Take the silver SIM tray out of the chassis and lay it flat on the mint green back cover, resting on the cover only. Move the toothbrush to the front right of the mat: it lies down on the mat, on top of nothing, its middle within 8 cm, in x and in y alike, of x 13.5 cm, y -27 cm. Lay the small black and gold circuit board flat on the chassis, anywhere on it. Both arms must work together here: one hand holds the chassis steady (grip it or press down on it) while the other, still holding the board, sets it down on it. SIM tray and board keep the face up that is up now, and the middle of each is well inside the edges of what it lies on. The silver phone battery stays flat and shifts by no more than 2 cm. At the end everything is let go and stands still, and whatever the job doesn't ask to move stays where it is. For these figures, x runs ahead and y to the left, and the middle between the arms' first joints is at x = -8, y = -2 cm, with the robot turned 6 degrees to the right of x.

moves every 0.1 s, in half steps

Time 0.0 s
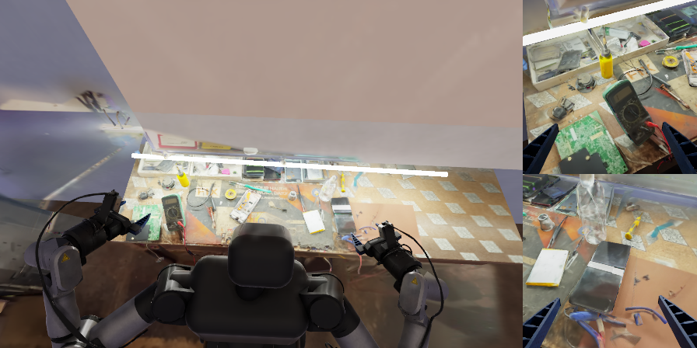C561 R594753331472557577594500535101e589731220 L392725340535560572590500457101e376722241

R488500505500496500500
R478502507500490500500
R449502519502478502495
R427504526502468504500
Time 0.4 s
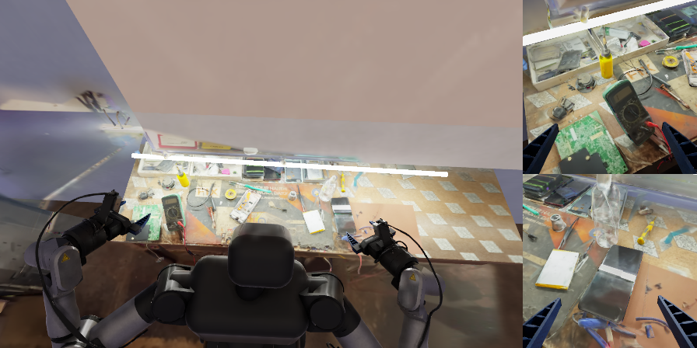C561 R587754333463556574590500544098e592732223 L392725340535560572590500457101e376722241

R404504536502456504493
R392506540504450504495
R386506543504448504492
R386506543502448504495
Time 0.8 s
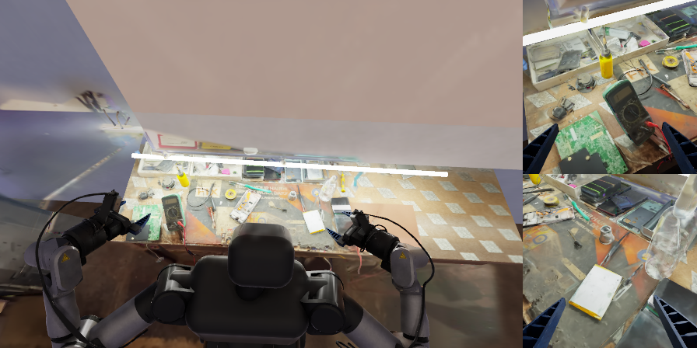C561 R566755341439553558569501572090e602731237 L392725340535560572590500457101e376722241

R386506543502450498493
R386506543502452494495
R384508539499454490492
R388512539499456486494
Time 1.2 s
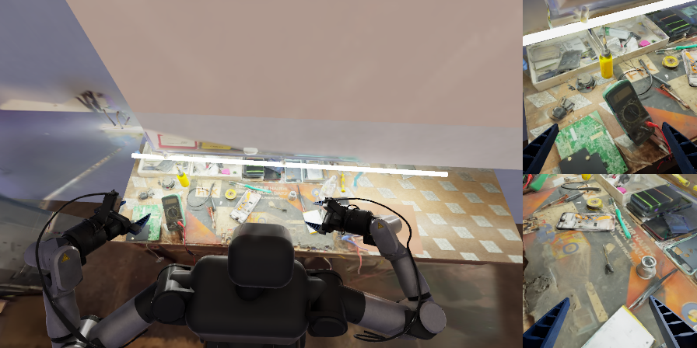C561 R542757349425556535542499591081e612724261 L392725340535560572590500457101e376722241

R394512532499460482492
R435506522499476486495
R445502521501478486500
R451506521501482488500
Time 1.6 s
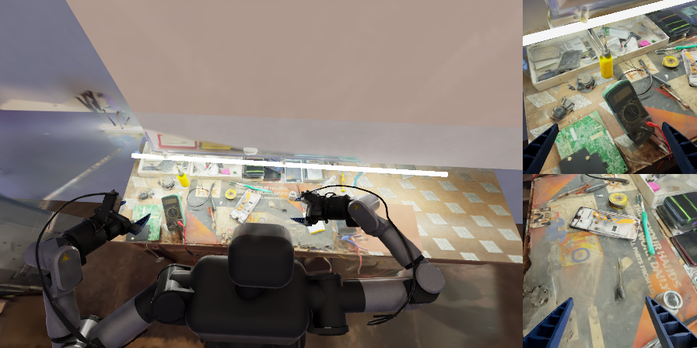C561 R529760353426565520524497597075e612716282 L392725340535560572590500457101e376722241

R423504527503474480494
R443502519501482486494
R421496527503476482500
R406514532500470468495
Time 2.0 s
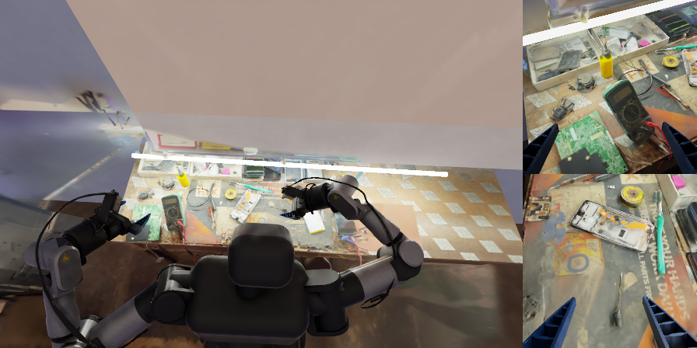C561 R516763358435576509509496600068e602721303 L392725340535560572590500457101e376722241

R376510535502464462495
R378510535502466460493
R380510533500466460495e335446624
R395510528500470466494e347436587
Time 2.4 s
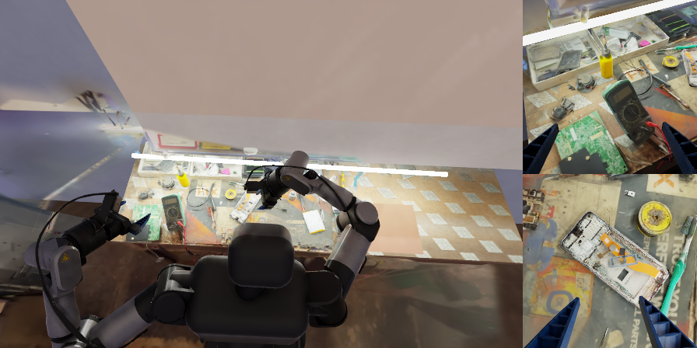C561 R493767364457590496484497599060e575718330 L392725340535560572590500457101e376722241

R413510527502474468500
R443508519501484478500
R461502512501490486500
R486502507500496494500e472472504
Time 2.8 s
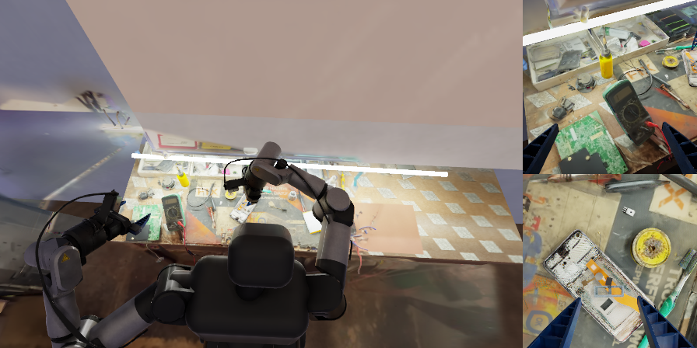C561 R482768367471595492473500596058e555712337 L392725340535560572590500457101e376722241

R492500500e494478500
R504500506
hold
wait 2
R502510502
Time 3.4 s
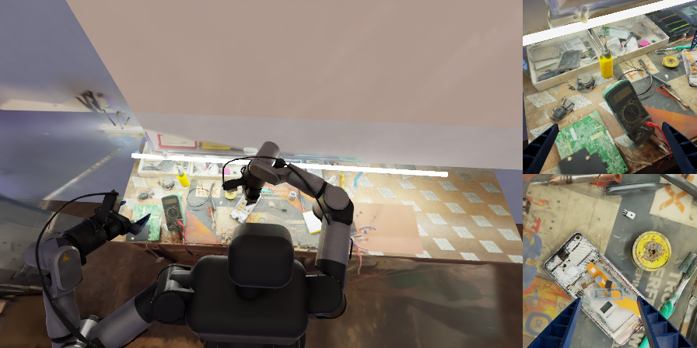C561 R482768368471595492473500596058e554709337 L392725340535560572590500457101e376722241

R502520500
R502534498500502500493
R502542496500500500493e508494500
R504536496e506484500
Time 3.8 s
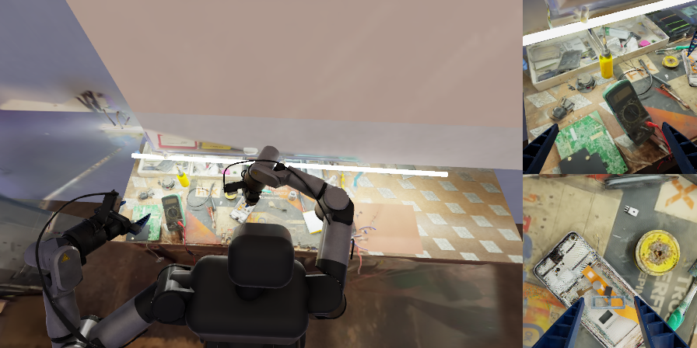C561 R481775367470595492473500596051e555710337 L392725340535560572590500457101e376722241

R508522502
R502512500
R500510498
R500510498e498482500
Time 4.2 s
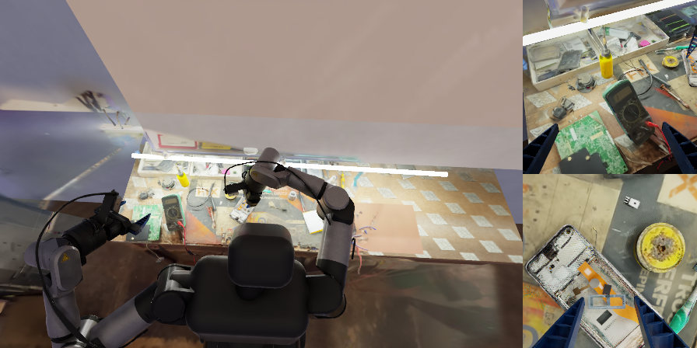C561 R482777368471595492473500596051e556709337 L392725340535560572590500457101e376722241

R500512498e498478500
R504506502
R504506500
R502506500
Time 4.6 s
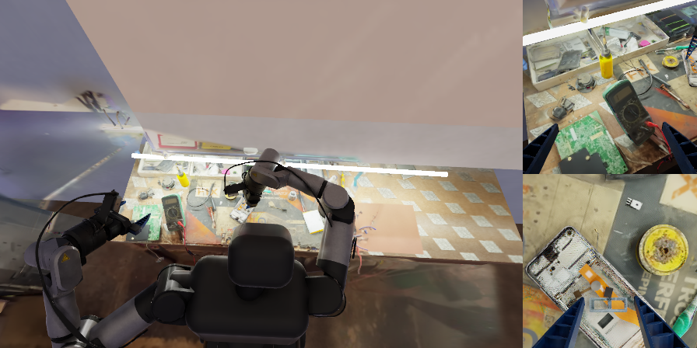C561 R482777367471595492473500596051e556706337 L392725340535560572590500457101e376722241

R502506500
R504506500
R504506500
R502506500
R502506500
R504506500
R504506500
R502506500
R502506500
R504506500
R504506500500500498482
R502506500500500498482
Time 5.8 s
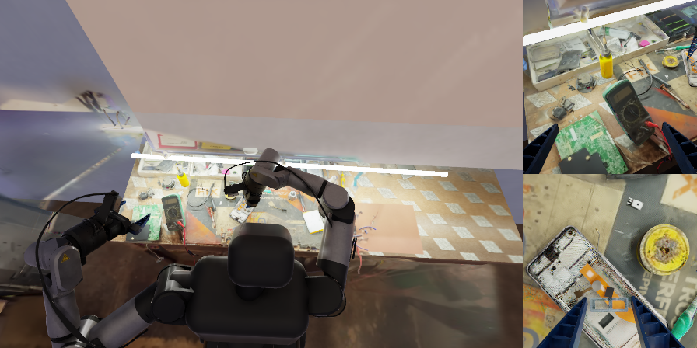C561 R482777367471595492473500596042e556706337 L392725340535560572590500457101e376722241

R502506502500500498488
R502502500500500498495
R502502500500500498495
R502502500500500500495
R502502500500500500505
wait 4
R500492498
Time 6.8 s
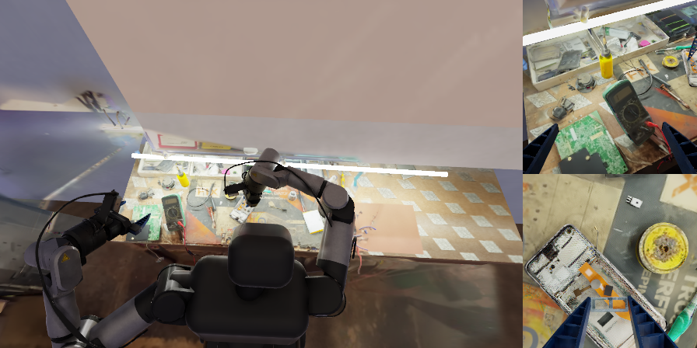C561 R482777367471596492473500596038e556705337 L392725340535560572590500457101e376722241

R500482498
R506458498504504500500
R512440499510508501500
R530450500520512501500e555446479
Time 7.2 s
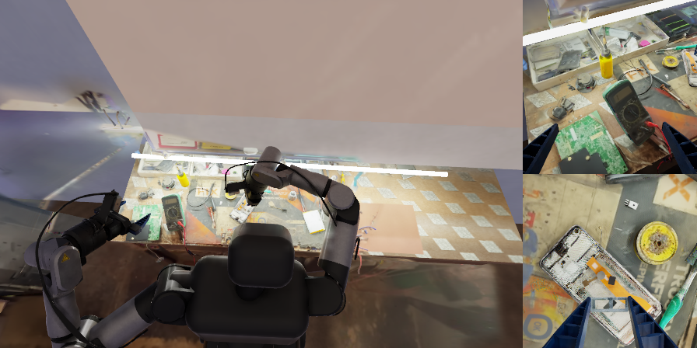C561 R484770367471596497478496597038e560701335 L392725340535560572590500457101e376722241

R542468500526516502500e570448470
R575482512532518500500
R596484526536522500500
R608488536536524500500
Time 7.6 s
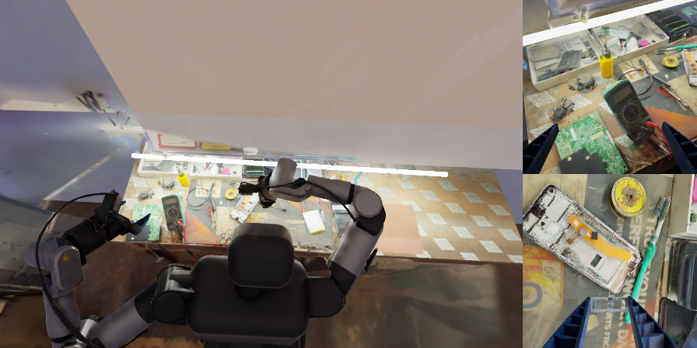C561 R500766371472593525493473596038e577694327 L392725340535560572590500457101e376722241

R606490538534520502500e591506443
R607494542532520502500e583518441
R605498542530522502500
R603502542530520502500
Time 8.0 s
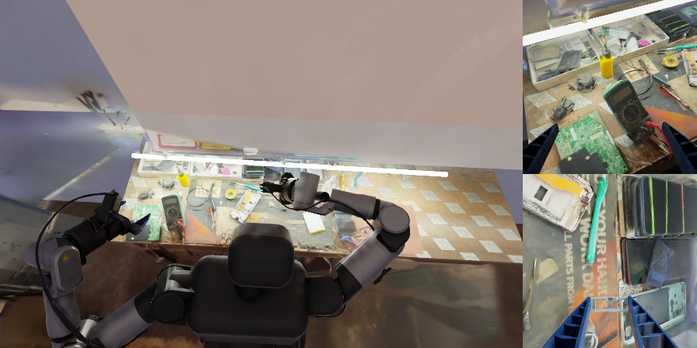C561 R521764381476583551507450586038e593696315 L392725340535560572590500457101e376722241

R605508542528518502500
R592520535524514501500
R576528530520512501500e536534458
R547528515512506501500e525530475
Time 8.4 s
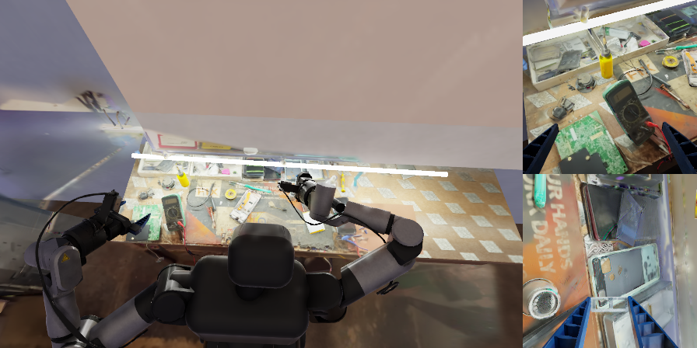C561 R538767389481572566515435575038e602699306 L392725340535560572590500457101e376722241

R531522508508504502500
R512508505
R504504500
hold
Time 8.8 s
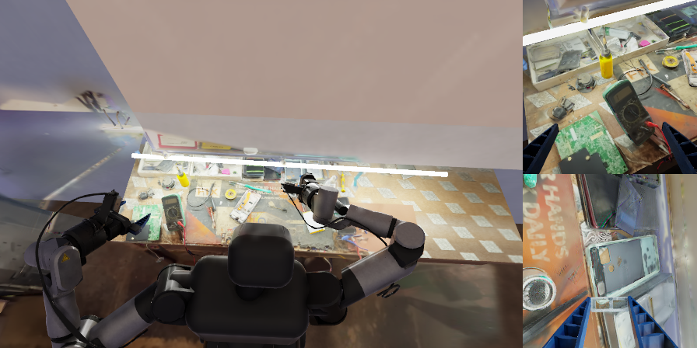C561 R540769389481570569516433573038e603702304 L392725340535560572590500457101e376722241

hold
R499506510
R497514520
R494520534
R491520545
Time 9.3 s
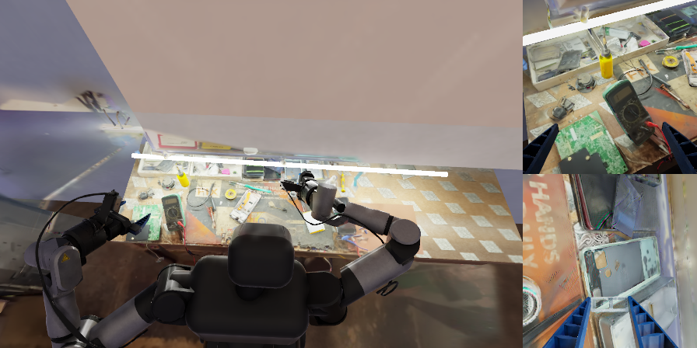C561 R540772394481570569516433573038e602704307 L392725340535560572590500457101e376722241

R490514543
R490508537
R492506529
R491504523
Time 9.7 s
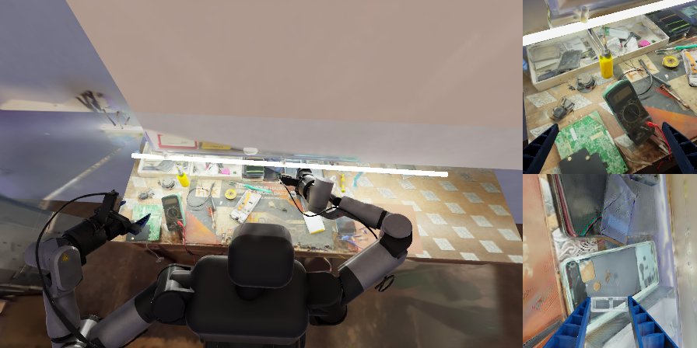C561 R538774401481571568516433573038e599706312 L392725340535560572590500457101e376722241

R497500514500500500514
R499494510500500500508
R500494508
R498496504
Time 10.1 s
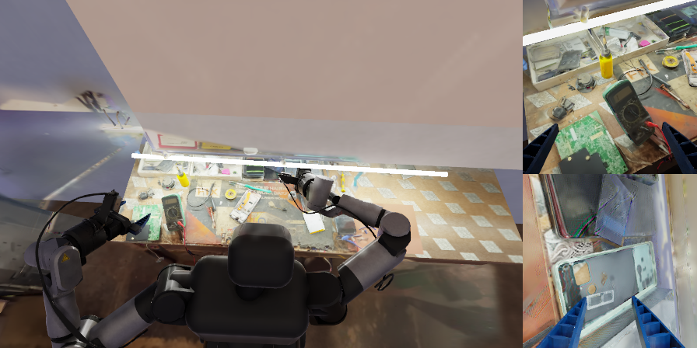C561 R538774402482571568516434573046e598706313 L392725340535560572590500457101e376722241

R498498502
R498498502
R498498502
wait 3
R501496490
R503492480
R510490461
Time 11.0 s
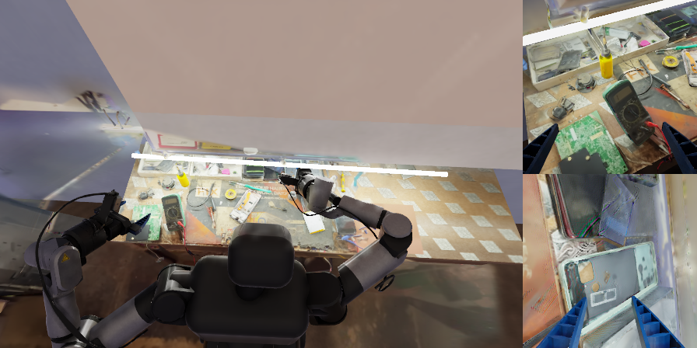C561 R538773400481571568516434573046e599705311 L392725340535560572590500457101e376722241

R515488447
R520476431492500504500
R519462421484502509500
R518448425479502513500
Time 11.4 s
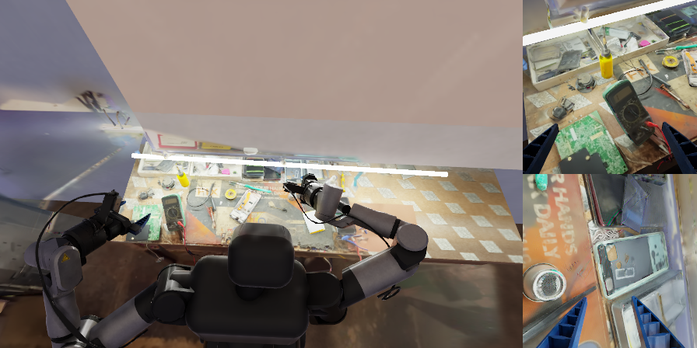C561 R541768385478576562519442579046e604699301 L392725340535560572590500457101e376722241

R514448425473502518500
R493458446473504518500
R472472464475502515500e500498500
R437492486475500515500e485520545
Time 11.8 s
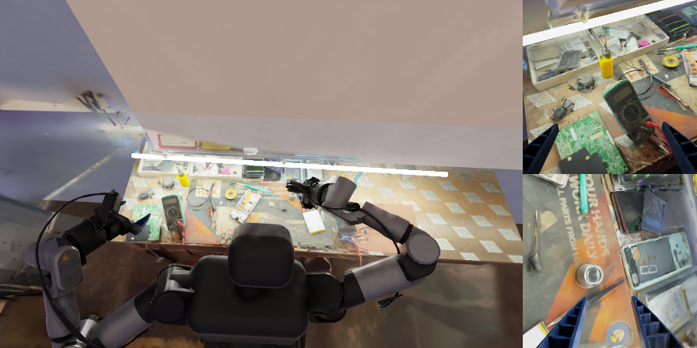C561 R538762374469584546527461588046e605695298 L392725340535560572590500457101e376722241

R416508499475500515500
R395520512477496515500
R391522522479496513500
R389526527481496511500
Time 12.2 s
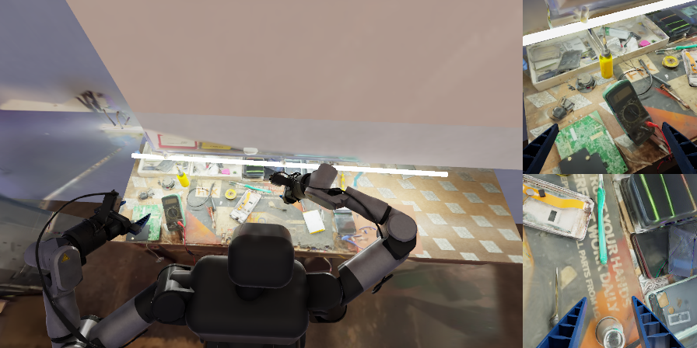C561 R517766377460586531528479594046e596701314 L392725340535560572590500457101e376722241

R391528526483498511500
R405524522484498509500e432548566
R419520519486498507500e437546552
R445514513490498507500
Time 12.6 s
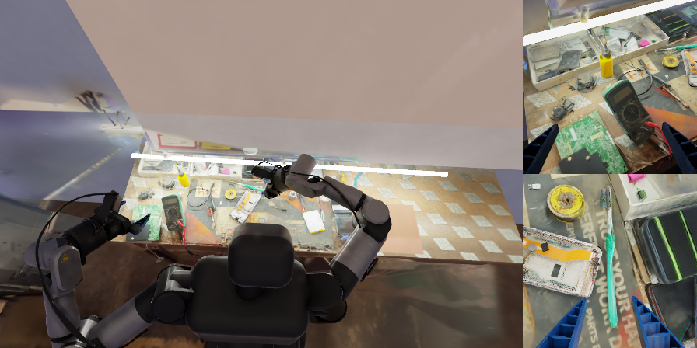C561 R499770381455586522527490596046e583708326 L392725340535560572590500457101e376722241

R466510508492498504500
R486506505
R496502500
hold
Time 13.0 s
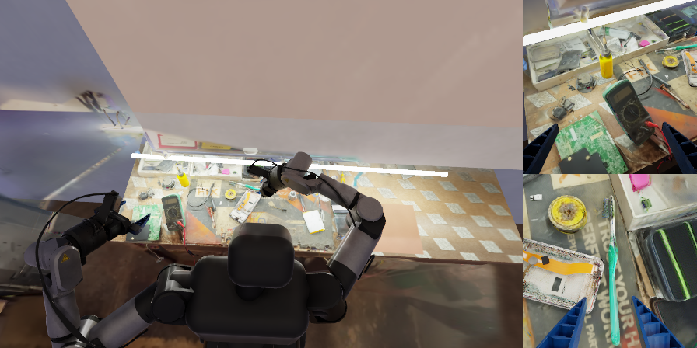C561 R496771382453586519527493596046e580710328 L392725340535560572590500457101e376722241

hold
R502512502500500500485
R504524504500500500485
R506532506500500500485
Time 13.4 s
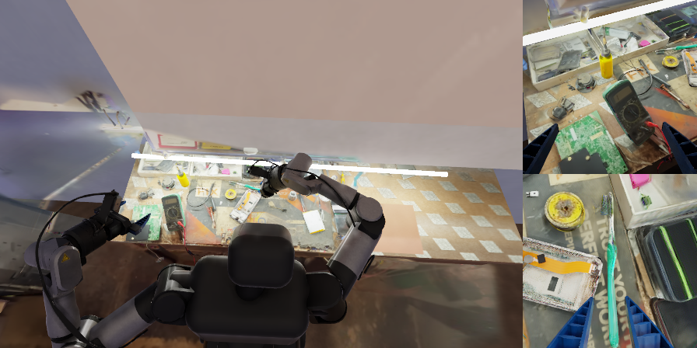C561 R497773382453586519527493596031e580711328 L392725340535560572590500457101e376722241

R506532504500500500492
R504528502
R502524502
R500518502
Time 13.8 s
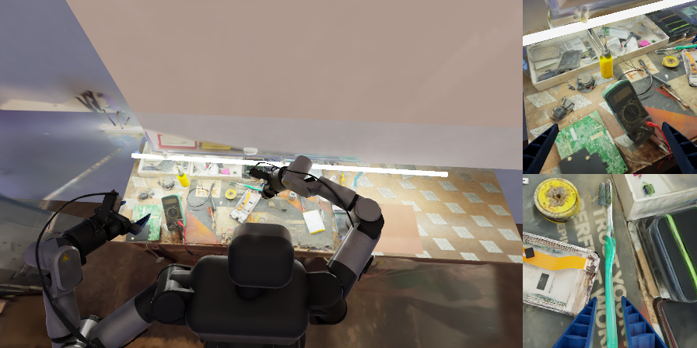C561 R497778383453586520527493596025e580714328 L392725340535560572590500457101e376722241

R500514500
R500510500500500500488
R502506500500500500488
R502504500500500500481
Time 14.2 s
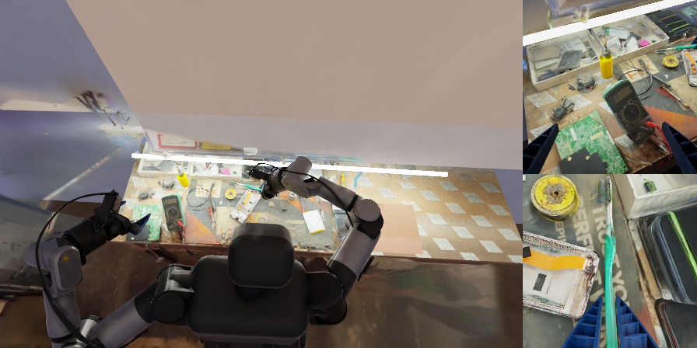C561 R497779383453586520527493596012e580714328 L392725340535560572590500457101e376722241

R502504500500500500487
R502504500498500498491
R502504500498500498491
R502502500500500500491
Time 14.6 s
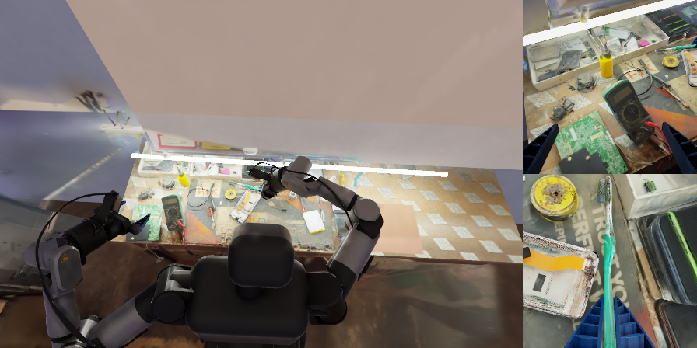C561 R497779383453586519527493596010e580714328 L392725340535560572590500457101e376722241

hold
hold
hold
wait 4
R502492498
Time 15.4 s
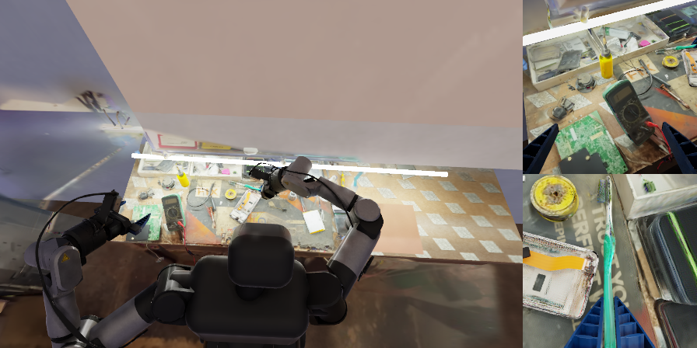C561 R497779383453586519527493596010e580714328 L392725340535560572590500457101e376722241

R502482496
R503466490
R503450484
R520442465
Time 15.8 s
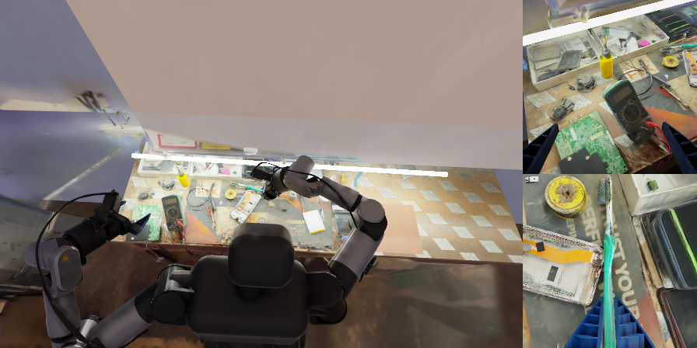C561 R500774379454587518527494596010e584711326 L392725340535560572590500457101e376722241

R535440448502496502491
R556456433500494502491
R570474422500492502491
R579490415498490502491e575494415
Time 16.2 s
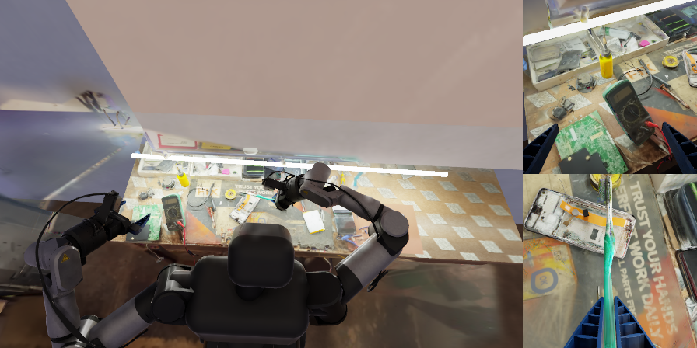C561 R513768364453587515522495597010e596706314 L392725340535560572590500457101e376722241

R579492415498490502491e569492408
R579496415498492502491
R579496417498492502491
R581496417498492502491
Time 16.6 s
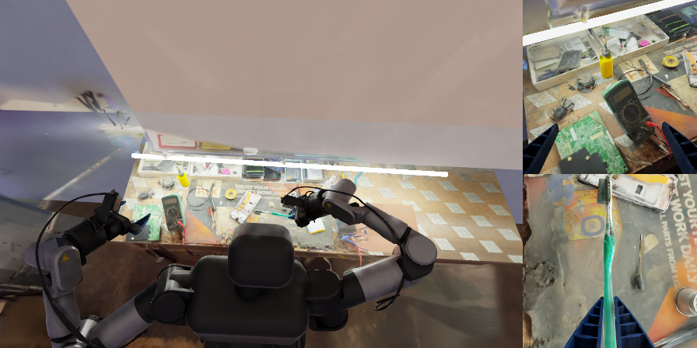C561 R529768346451587508514498599010e608700294 L392725340535560572590500457101e376722241

R583496417498492500491
R581508419498494500491
R578518423498496500491
R561534440
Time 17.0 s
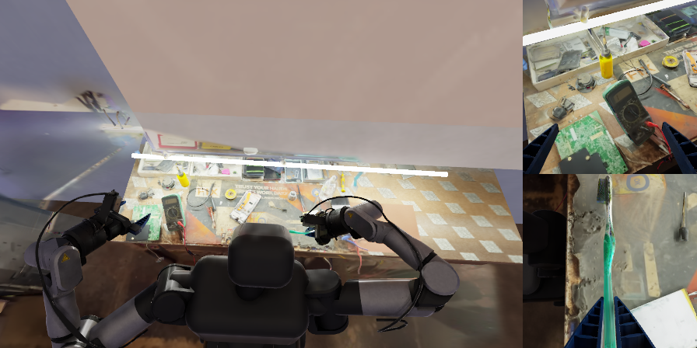C561 R545770330450586504508500600010e609688274 L392725340535560572590500457101e376722241

R542542459
R519534477
R509524489
R502516500
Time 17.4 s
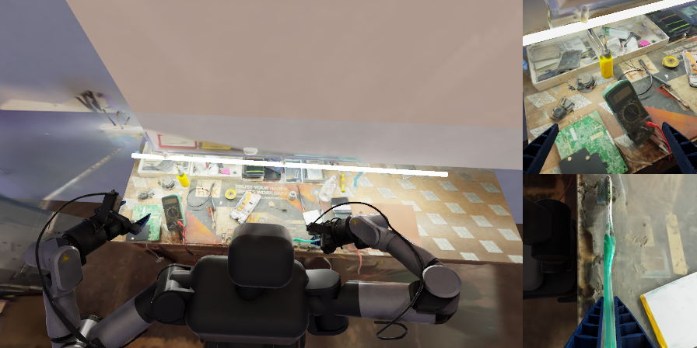C561 R549777325450587504509501600010e609685270 L392725340535560572590500457101e376722241

R498514504
R494506506502500502517
R494500506502500502517
R496498506502500500514
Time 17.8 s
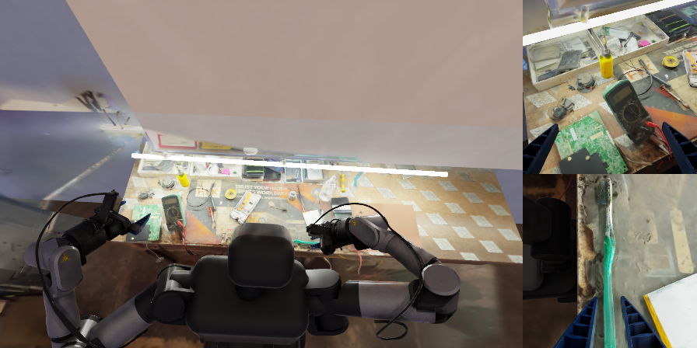C561 R549779324450587503508501600025e609685270 L392725340535560572590500457101e376722241

R498498508
R496496508
R496496508
R498496506
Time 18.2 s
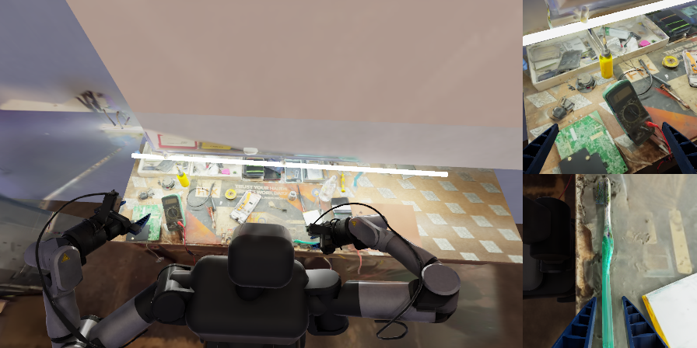C561 R549779325450587504508501600026e609686270 L392725340535560572590500457101e376722241

R498498504
hold
hold
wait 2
R500488500 L510506503500504500500
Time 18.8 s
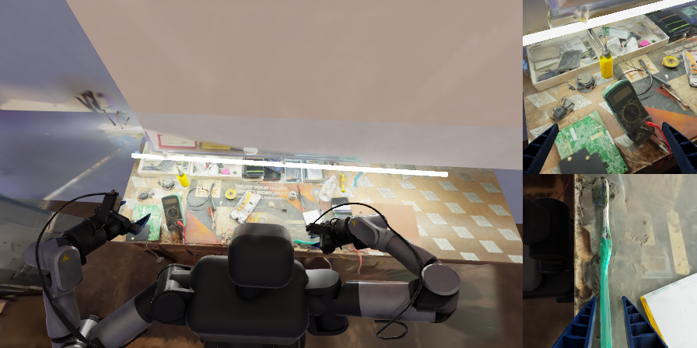C561 R549778325450587504508500600026e609685270 L392725340535560572590500457101e376721241

R500478500 L522510505500508500500
R492462500 L549522513498518502484e498478498
R480452499 L571532518498528502484e494470504
R450466501502500500505 L591550521494536502473
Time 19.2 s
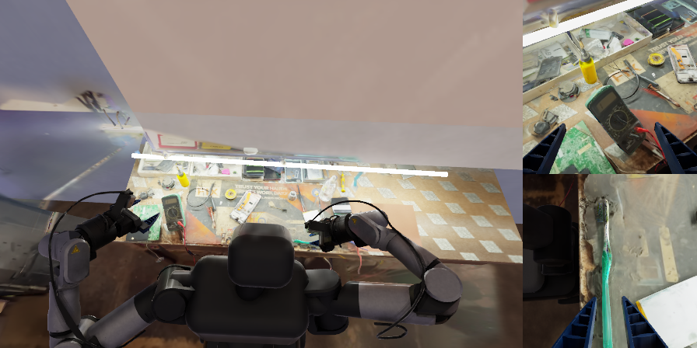C561 R546771326450587505510500600027e608685270 L403730343544561566583501444083e375718243

R426484502502498500505 L604554524496540502481
R398494500500496500509 L612554526496542504472
R386496501500496500506 L612554526496542504481
R378494499502492502509 L610554526496544504473
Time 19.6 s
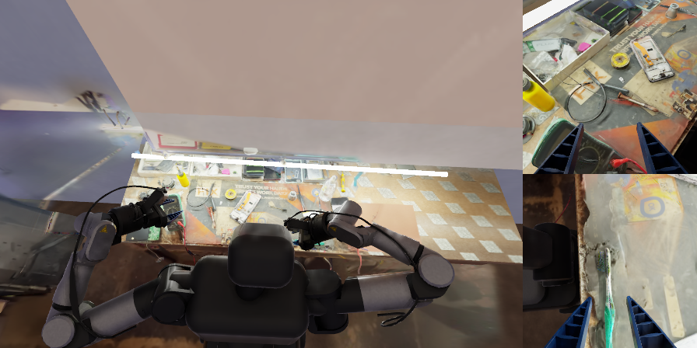C561 R527770327451587505511501599037e609695284 L425741349560563549563502422048e370713255

R380494499502492500506 L610554526496544504482
R380494499502492500509e452602641 L610554524494542502473
R380496497502492500506e426592641 L608554524494542504481
R376494497500494502510 L591548521496536504480
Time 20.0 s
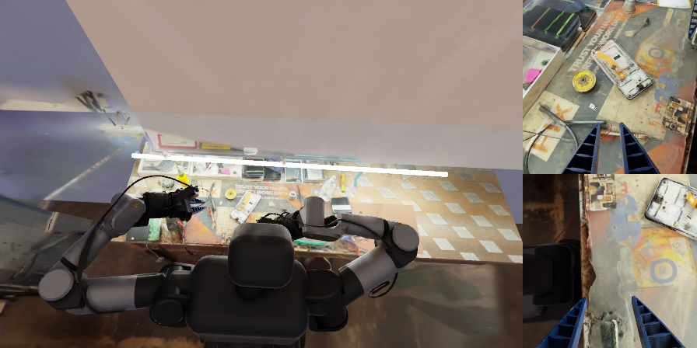C561 R503770327452588504509500600048e599712311 L447751354570565528536501407015e368699277

R380496499500494500507 L577544520496530504489
R384498501502494500510 L551532513496520502488
R386498501500494498506 L529524508496512504495
R402498500500494498507 L512512505
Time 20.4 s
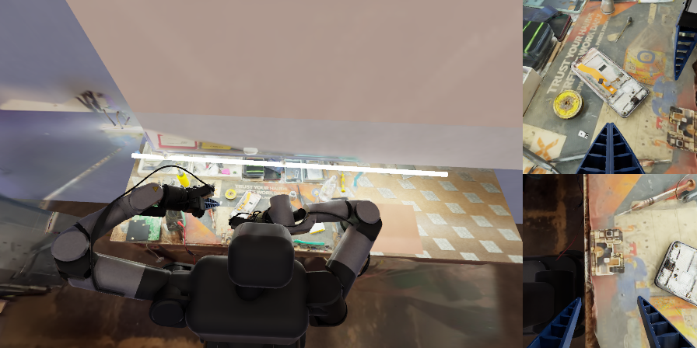C561 R480769328452588503507500600059e577717329 L457757356572567517523500403000e375685292

R416498503502496498505 L502504502
R444502501e441476525
R466502500e465472514
R488502503
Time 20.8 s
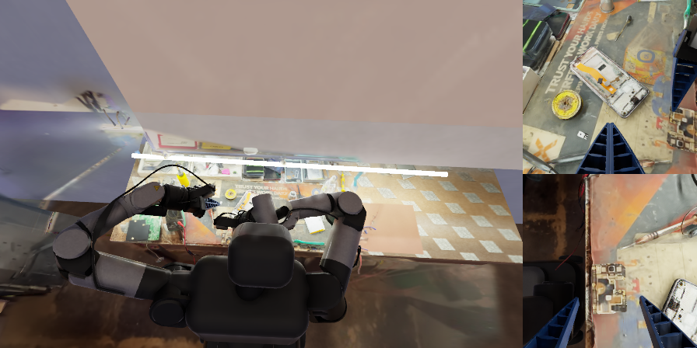C561 R469769328452588503506499600063e566714335 L457757356572567517522500403000e376684293

hold
hold
hold
R502512498
R500522498498498498500
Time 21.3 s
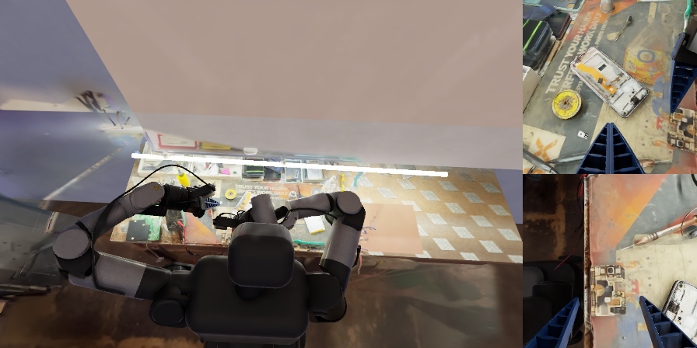C561 R469770329453588503505499600063e565714335 L457757356572567517523500403000e376684293

R500538498
R500546500498496500500
R502540496
R502526496
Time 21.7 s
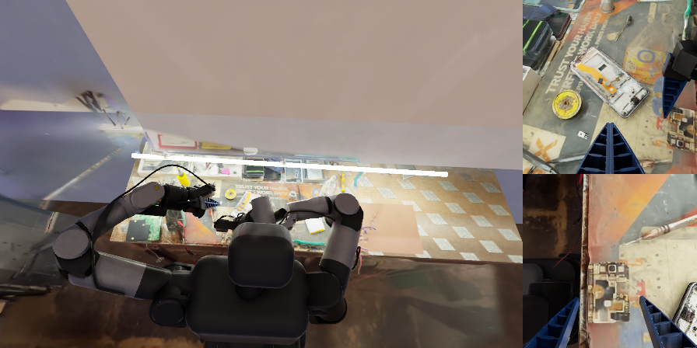C561 R469777328453588501503500600063e565718335 L457757356572567517523500403000e376684293

R502516498e502500500
R502514498
R502510502
R502508502
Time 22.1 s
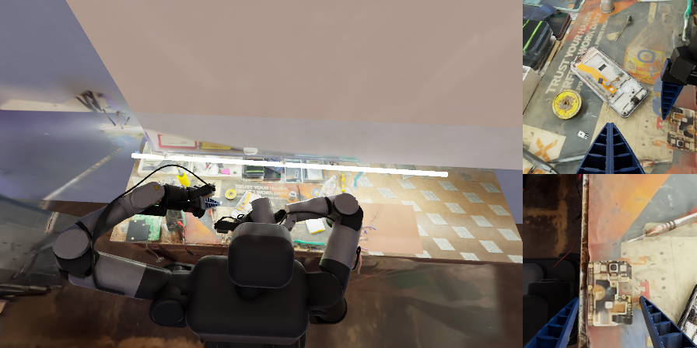C561 R469779328453588501503500600063e565719334 L457757356572567517523500403000e376684293

R502506500500500500474
R502504500500500500474
R502504498500500500485
R502504498500500500493
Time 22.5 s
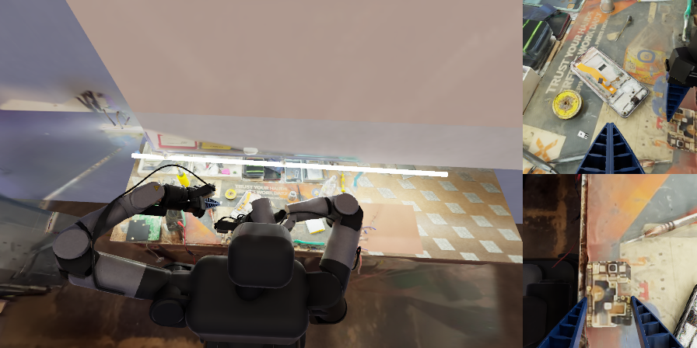C561 R468779328452588502503500600045e565719334 L457757356572567517523500403000e376684293

R502504498500500498493
R502502498500500498493
R504502498
R504502500
R502502500
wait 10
R502492500
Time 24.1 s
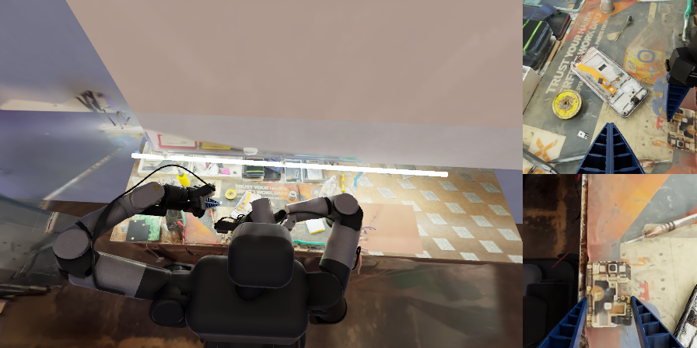C561 R469779328453588501503500600045e565718334 L457757356572567517523500403000e376684293

R502482500
R503460512500506500490
R503444524502510502490
R515456551502522502490
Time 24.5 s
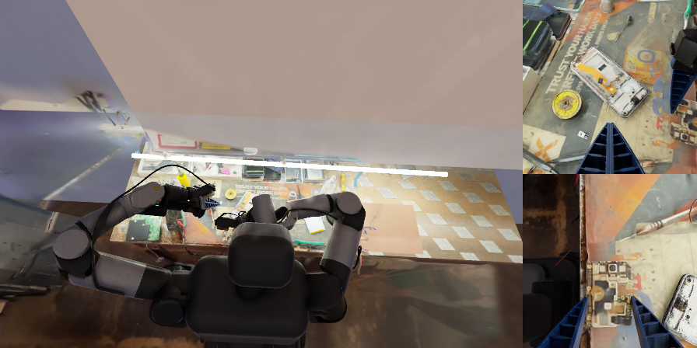C561 R471773330454589503509501600045e566715334 L457757356572567517523500403000e376684293

R526476573502532500504
R540490594502544500500 L510508497
R544494606502550500490 L518516495
R548496609500552498490 L539536482
